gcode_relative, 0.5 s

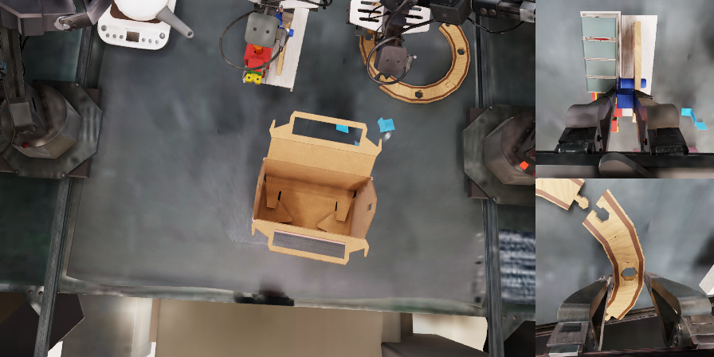R 229 -168 70, 16 13 -98, 1 99 13, 35. L 197 22 157, 1 -2 -100, -14 -99 2, 17. Camera -259 20 928, 20 0 -98, 6 -100 1

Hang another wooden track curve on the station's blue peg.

T1 G91 G1 X-10.7 Y18.4 Z12.8 A18.0 B-10.8 C0.0 S0.0
T2 G91 G1 X0.0 Y0.0 Z0.0 A0.0 B0.0 C0.0 S0.0
